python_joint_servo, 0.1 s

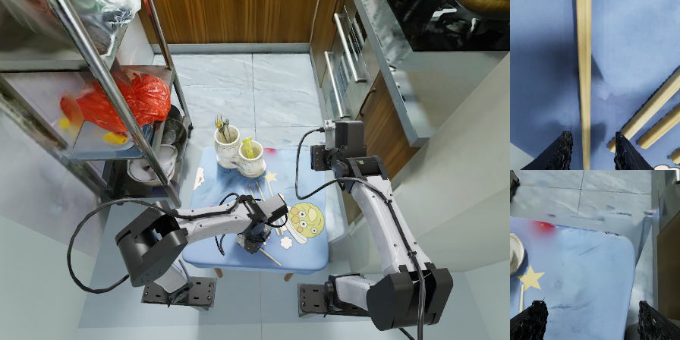R joints 9 75 69 -39 0 -1, 367 -171 223, 68 11 -72, 16 -99 0, 59. L joints -54 90 50 -46 3 -109, 149 9 27, 1 -10 -100, 81 -58 6, 30. Camera -102 19 869, 52 1 -85, 5 -100 2
right.servo_j([0.154, 1.308, 1.196, -0.685, -0.006, -0.014])
right.gripper.move(0.059)
left.servo_j([-0.943, 1.562, 0.881, -0.801, 0.047, -1.899])
left.gripper.move(0.030)

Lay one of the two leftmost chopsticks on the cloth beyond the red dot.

right.gripper.move(0.060)
left.servo_j([-0.940, 1.598, 0.871, -0.814, 0.046, -1.906])
left.gripper.move(0.029)
